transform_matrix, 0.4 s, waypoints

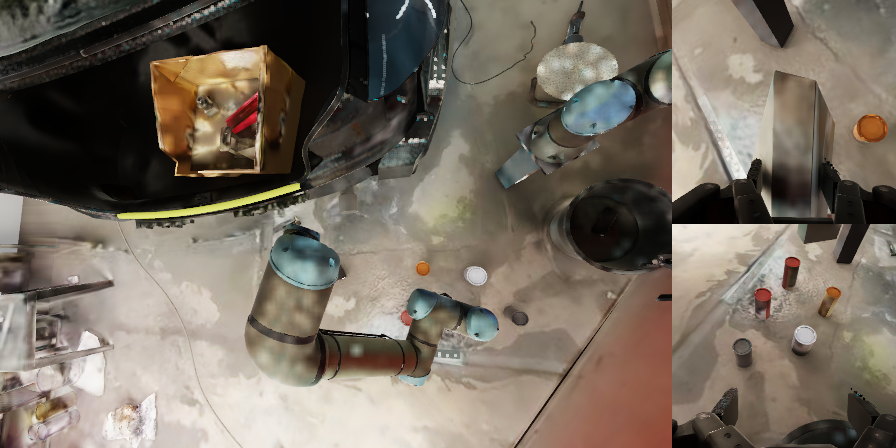R -449 -419 499, 12 58 -81, 99 -7 10, 87. L -285 136 423, 8 37 -92, 45 -84 -30, 50. Camera -86 63 1444, 21 19 -96, -47 -84 -27
right matrix: 0.003 0.992 0.124 -0.449 0.813 -0.074 0.577 -0.419 0.582 0.099 -0.807 0.499; gripper: 0.087
left matrix: 0.888 0.453 0.081 -0.285 0.394 -0.839 0.374 0.136 0.237 -0.301 -0.924 0.423; gripper: 0.050

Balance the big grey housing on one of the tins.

right matrix: 0.003 0.992 0.124 -0.449 0.813 -0.075 0.577 -0.419 0.582 0.099 -0.807 0.499; gripper: 0.088
left matrix: 0.964 0.081 0.253 -0.335 0.003 -0.956 0.293 0.221 0.265 -0.282 -0.922 0.290; gripper: 0.011
